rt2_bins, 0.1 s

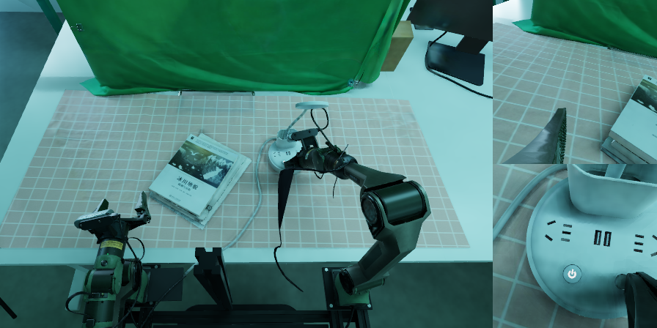R 376 -184 50, 48 14 -86, 29 -96 1, 0. L 176 318 148, 97 11 -23, 15 -97 18, 100. Camera -124 -2 889, 49 -1 -87, 2 -100 2

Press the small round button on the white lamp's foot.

0 128 128 128 128 128 128 255 128 128 128 128 128 128 0
